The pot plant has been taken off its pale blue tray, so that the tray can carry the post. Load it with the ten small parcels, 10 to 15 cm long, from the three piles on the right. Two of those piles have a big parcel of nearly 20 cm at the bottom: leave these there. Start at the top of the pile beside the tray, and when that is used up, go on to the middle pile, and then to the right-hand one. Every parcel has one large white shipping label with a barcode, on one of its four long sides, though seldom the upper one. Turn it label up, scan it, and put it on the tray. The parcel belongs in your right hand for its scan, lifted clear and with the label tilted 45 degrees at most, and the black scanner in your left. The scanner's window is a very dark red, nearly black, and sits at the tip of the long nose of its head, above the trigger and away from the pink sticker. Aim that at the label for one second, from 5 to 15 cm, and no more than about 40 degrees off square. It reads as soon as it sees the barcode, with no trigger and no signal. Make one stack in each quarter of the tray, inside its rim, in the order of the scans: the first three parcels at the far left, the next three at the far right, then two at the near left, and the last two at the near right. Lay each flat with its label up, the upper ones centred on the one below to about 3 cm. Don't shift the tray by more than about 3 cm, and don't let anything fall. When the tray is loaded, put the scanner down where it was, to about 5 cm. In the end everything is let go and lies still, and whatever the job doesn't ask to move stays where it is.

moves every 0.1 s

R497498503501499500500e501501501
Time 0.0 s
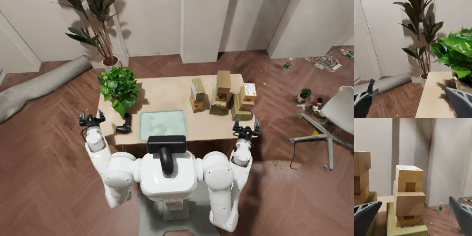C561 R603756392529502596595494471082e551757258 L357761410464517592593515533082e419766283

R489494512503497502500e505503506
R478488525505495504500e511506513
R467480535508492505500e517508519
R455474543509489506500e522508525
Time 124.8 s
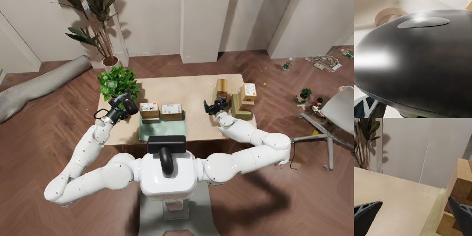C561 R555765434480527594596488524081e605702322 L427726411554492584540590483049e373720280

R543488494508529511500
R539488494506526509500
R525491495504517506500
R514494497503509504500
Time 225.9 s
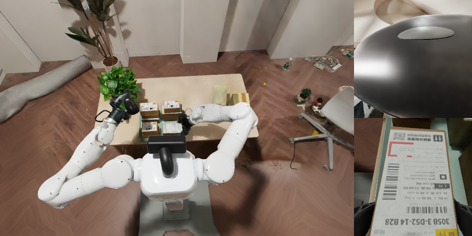C561 R497806397443582499493497600081e576697359 L427725410543497590541590483050e372713278

R517481503501501501500
R520478504501502502500
R529478508502508506500
R536478511503512510500
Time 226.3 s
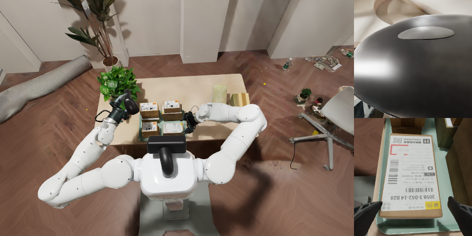C561 R506798399438578504500495600081e584694352 L427725410543497590541590483050e372713278

R549482515506517514500
R554483519508521517500
R558489519510524516500
R557492518513525514500e530519450
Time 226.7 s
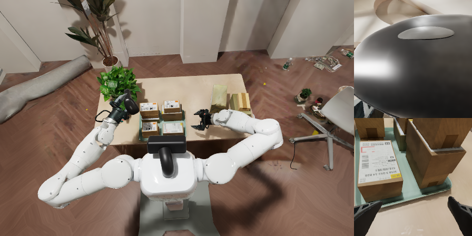C561 R526791408427560533530484594081e599697335 L427725410543497590541590483050e372713278

R557496515514526511500e523518454
R556497515514527510500
R555499513514527508500
R555501512513528506500
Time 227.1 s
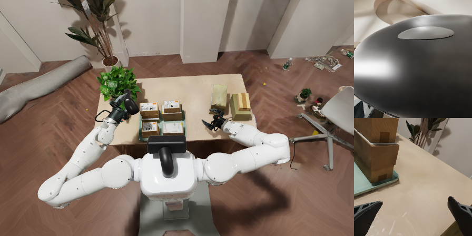C561 R549788416441538571566472570081e605703322 L427725410543497590541590483050e372713278

R555503509511528504500
R554502507510528504500
R555502504508527505500
R556502502506526505500
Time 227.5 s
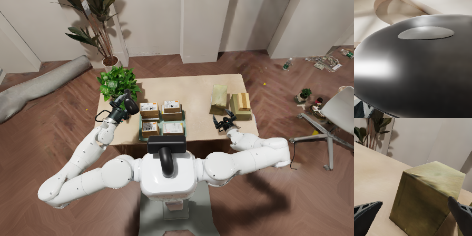C561 R569787420469524592588470537081e606706320 L427725410543497590541590483050e372713278

R556500500504523506500
R556497498503521508500e503505488
R559494494502519510500e505501480
R560494489501517513500
